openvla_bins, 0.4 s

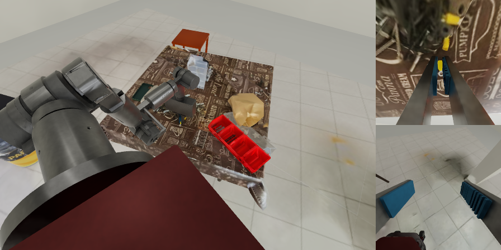R 659 444 487, 59 8 80, 59 64 -49, 74. L -35 -22 939, 1 61 79, 91 32 -25, 7. Base. Head 52 53. Camera 747, 0 -61 -79

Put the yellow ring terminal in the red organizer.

128 128 128 128 128 128 255 128 127 124 128 128 128 0 128 128 128 128 128
